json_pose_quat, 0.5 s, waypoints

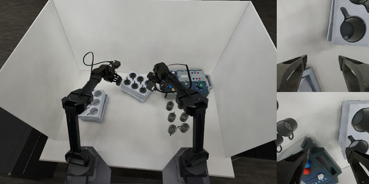R 471 -136 169, 1 1 -100, 56 83 1, 67. L 528 158 141, 19 -13 -97, -45 -89 3, 60. Camera -104 -24 1030, 53 2 -85, 0 -100 -2
{"right": {"position": [0.471, -0.136, 0.169], "rotation": [0.005, 0.295, 0.956, 0.005], "gripper": 0.067}, "left": {"position": [0.528, 0.158, 0.141], "rotation": [0.040, 0.966, -0.231, 0.108], "gripper": 0.060}}

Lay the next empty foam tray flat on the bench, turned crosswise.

{"right": {"position": [0.318, -0.232, 0.155], "rotation": [0.005, 0.339, 0.941, 0.004]}, "left": {"position": [0.411, 0.293, 0.157], "rotation": [0.008, 0.997, -0.078, 0.024]}}
